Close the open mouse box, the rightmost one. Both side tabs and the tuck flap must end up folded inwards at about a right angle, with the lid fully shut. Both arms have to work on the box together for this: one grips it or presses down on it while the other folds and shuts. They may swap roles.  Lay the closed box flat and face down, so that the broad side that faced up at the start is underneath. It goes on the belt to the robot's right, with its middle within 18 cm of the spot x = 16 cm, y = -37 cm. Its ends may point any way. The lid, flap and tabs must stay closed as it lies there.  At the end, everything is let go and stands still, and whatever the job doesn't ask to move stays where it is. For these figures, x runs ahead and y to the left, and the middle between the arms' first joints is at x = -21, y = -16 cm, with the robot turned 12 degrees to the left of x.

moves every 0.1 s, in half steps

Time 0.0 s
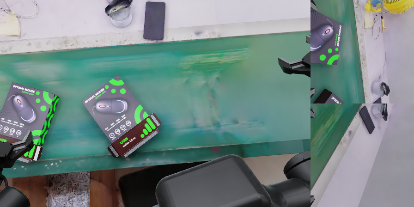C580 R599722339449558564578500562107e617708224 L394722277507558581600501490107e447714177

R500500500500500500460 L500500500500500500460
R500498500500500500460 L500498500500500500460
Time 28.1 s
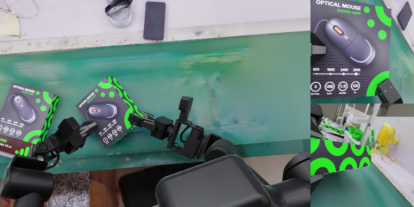C580 R480749287411522540535590527057e593715212 L446754280554570546564501423000e418692172

L494516492
L495516490
L495516490
L494516492
L494516492
L494516492
L494516492
L494516492
L480482485496498501540
L465446478496498501540
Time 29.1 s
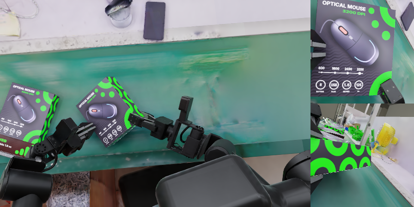C580 R480749287411522540535590527057e593715212 L443752278554571545565499424018e417690171

L450424480501500503540
L440430477501500503540
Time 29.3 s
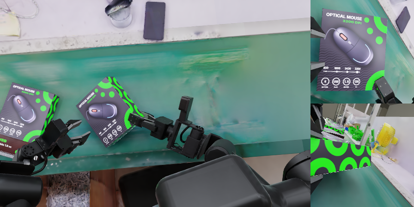C580 R480749287411522540535590527057e593715212 L438744276554571545565499424047e416686168

L431438472499498502540
L429440473501498503540
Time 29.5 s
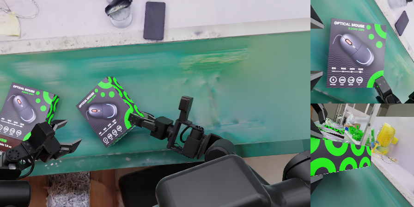C580 R480749287411522540535590527057e593715212 L432738273554572545565499424075e416683165

L427442472501500503538
L425446472502498501525
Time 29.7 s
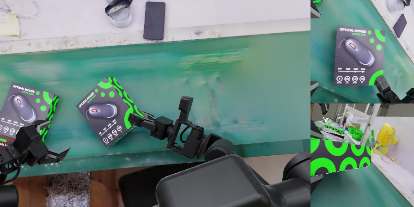C580 R480749287411522540535590527057e593715212 L425732270554572544564500423099e416681163

L452468485502498501512
L483492494
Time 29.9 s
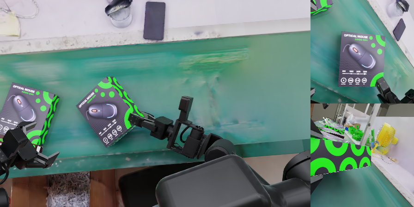C580 R480749287411522540535590527057e593715212 L421729269553572545565500424107e416680162

hold
hold
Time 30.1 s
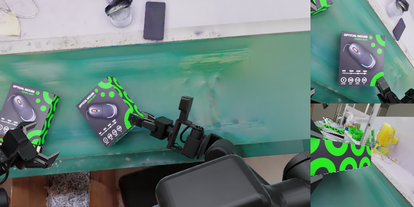C580 R480749287411522540535590527057e593715212 L421729269553571545564500424107e416680162

hold
R500488500
R500476500
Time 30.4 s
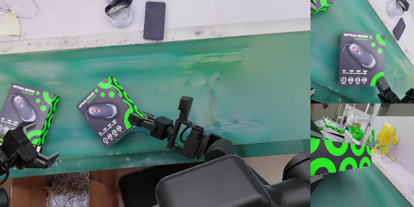C580 R479749287411523540535590526057e594715213 L421729269553572545564500424107e416680162

R502462501514496496490e536500526
R507450504530494491490e550498541
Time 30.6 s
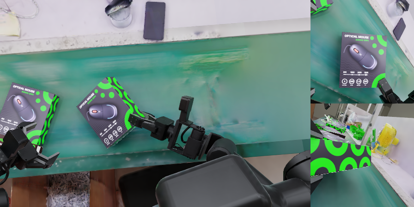C580 R480747287412524540537588529057e596715214 L421729269553572545564500424107e416680162

R511446506538492487490
R511448506537492489490
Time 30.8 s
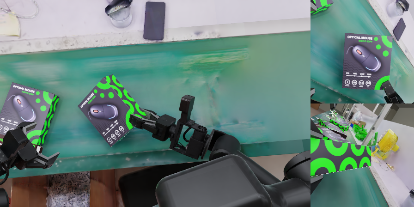C580 R482742287412524540542579545057e601714218 L421729269553572545564500424107e416680162

R520454509535492488490
R526456510535492488490
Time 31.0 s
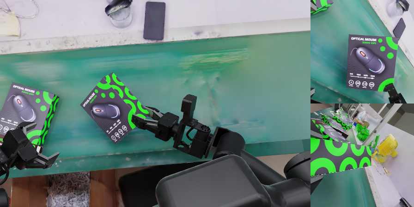C580 R484739288412523541544571555057e605713220 L421729269553571545564500424107e416680162

R532460512536490486490
R536462512536490486490
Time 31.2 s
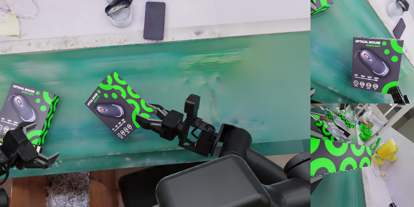C580 R488736289412524540546560565057e610712223 L421729269553571545564500424107e416680162

R542462513537492489490
R546464515537492489490
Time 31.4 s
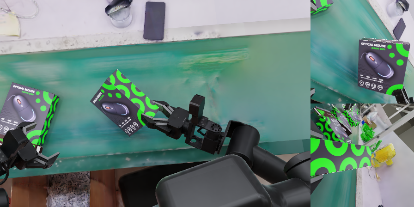C580 R491734290412523541546552572057e614710225 L421729269553571545564500424107e416680162

R548468513535492488490
R552470515535492488490
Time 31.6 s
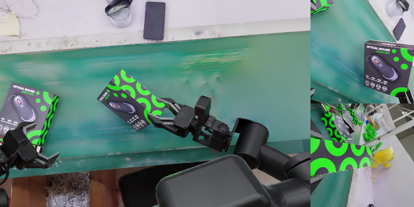C580 R498731291411523541546536581057e621706228 L421729269553571545564500424107e416680162

R556472516536492486490
R558476515536492486490
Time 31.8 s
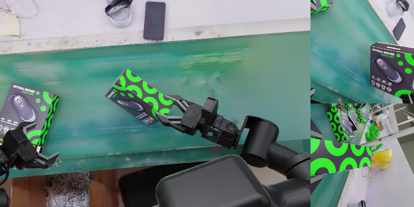C580 R504730293412522541546523586057e627701230 L421729269553571545564500424107e416680162

R558478515536492486490
R561482513536490486490
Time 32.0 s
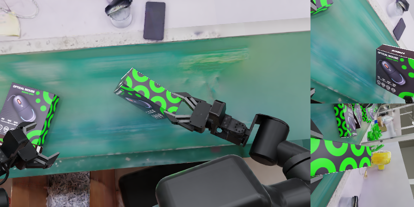C580 R510728294412522541544509589057e633696232 L421729269553571545564500424107e416680162

R563484514535490488490
R564488516536492486490
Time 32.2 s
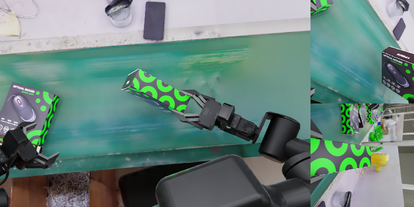C580 R516727296411521541541495591057e638690234 L421729269553571545564500424107e416680162

R567494515535492484490
R567494515534492486490
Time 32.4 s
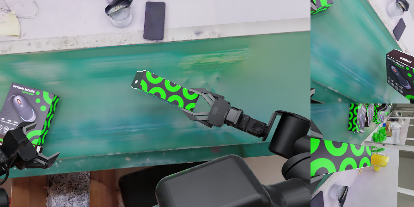C580 R521727297411521541538485591057e641685236 L421729269553571545564500424107e416680162

R567500515534492486490
R567502515535492484490
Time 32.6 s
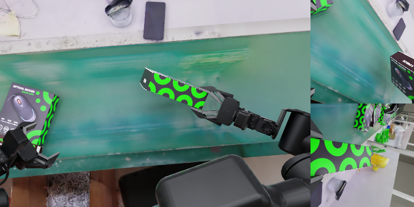C580 R530727299411521541534468589057e645678238 L421729269553571545564500424107e416680162

R564504516535492484490
R563506514534492486490
